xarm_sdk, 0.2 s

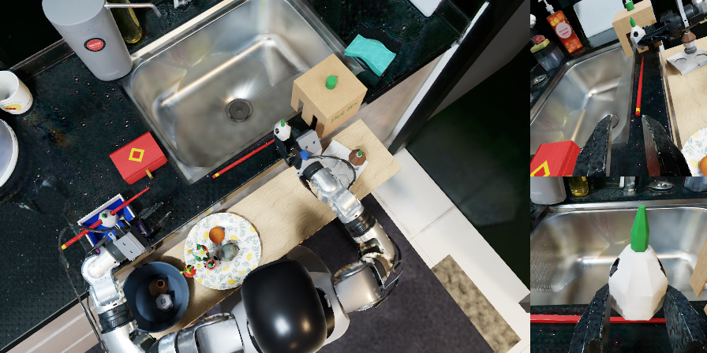R 393 -137 76, 96 25 -12, 26 -97 0, 38. L 282 179 143, 44 -89 -11, -84 -37 -41, 23. Camera 4 45 1070, 29 -10 -95, -33 -95 0
right.set_servo_cartesian([392.7, -136.8, 76.2, -178.2, -83.3, 13.0])
right.set_gripper_position(414)
left.set_servo_cartesian([282.2, 179.4, 143.4, -104.6, -65.2, -140.2])
left.set_gripper_position(250)

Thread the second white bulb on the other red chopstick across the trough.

right.set_servo_cartesian([392.8, -136.9, 76.2, -178.6, -83.2, 13.4])
right.set_gripper_position(0)
left.set_servo_cartesian([308.3, 152.9, 133.5, -127.3, -64.5, -122.4])
left.set_gripper_position(239)
